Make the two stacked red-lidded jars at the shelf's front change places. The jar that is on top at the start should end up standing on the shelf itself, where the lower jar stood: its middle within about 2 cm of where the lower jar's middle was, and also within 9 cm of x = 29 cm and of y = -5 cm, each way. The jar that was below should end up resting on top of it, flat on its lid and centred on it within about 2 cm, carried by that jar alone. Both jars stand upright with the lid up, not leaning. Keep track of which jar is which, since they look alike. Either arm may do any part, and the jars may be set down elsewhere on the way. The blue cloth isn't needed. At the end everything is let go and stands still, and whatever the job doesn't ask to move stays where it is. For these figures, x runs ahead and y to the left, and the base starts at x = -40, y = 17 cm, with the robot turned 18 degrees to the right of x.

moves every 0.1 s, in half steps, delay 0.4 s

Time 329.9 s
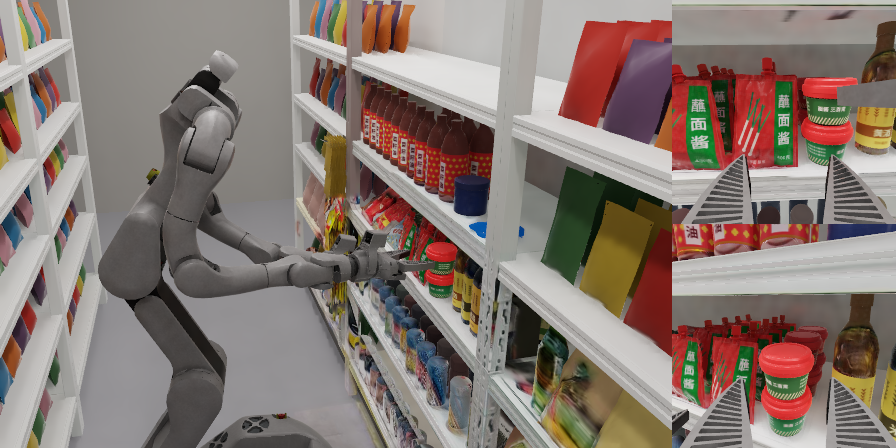C520 R567680679581515557558499418095e416653606 L555700703597516519519500402093e405652727 E500542

hold
hold
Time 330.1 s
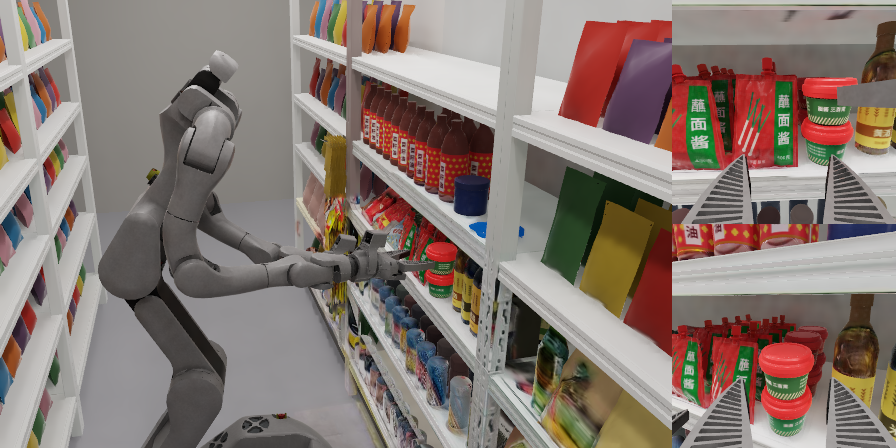C520 R567680679581515557558499418095e416653606 L555700703597516519519500402093e405652727 E500542

hold
hold
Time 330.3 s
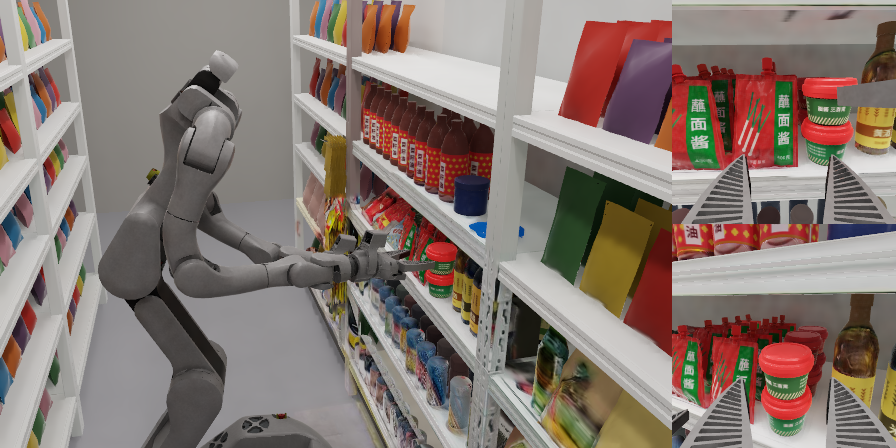C520 R567680679581515557558499418095e416653606 L555700703597516519519500402093e405652727 E500542

done
